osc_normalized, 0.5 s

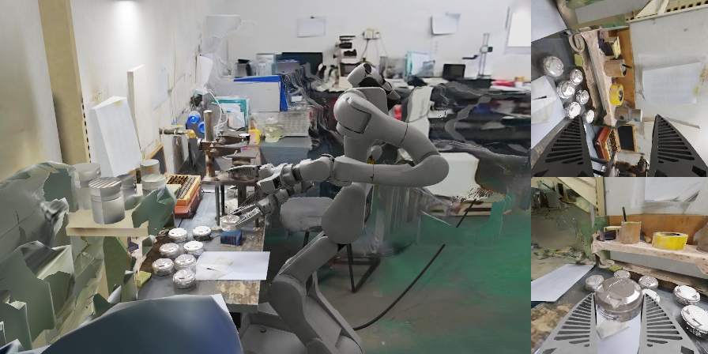R 439 118 161, 62 70 -36, 75 -67 0, 79. L 364 252 362, 94 -2 -35, 35 -3 94, 119. Camera -328 1662 974, 36 -87 -34, -92 -38 0

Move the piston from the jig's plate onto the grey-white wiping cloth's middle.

[0.030, 0.326, -0.293, -0.009, 0.004, 0.025, 0.37, 0.000, 0.000, 0.000, 0.000, 0.000, 0.000, -0.99]
